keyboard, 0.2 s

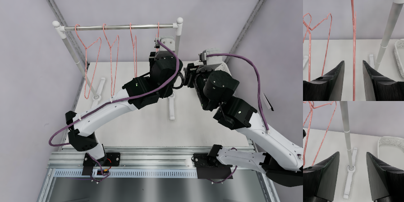R 149 413 396, -14 1 99, 99 -2 14, 46. L 23 410 435, -3 8 100, 100 3 3, 30. Camera 851, -2 86 51, 100 2 0

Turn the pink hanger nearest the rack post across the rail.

L> r1 s6
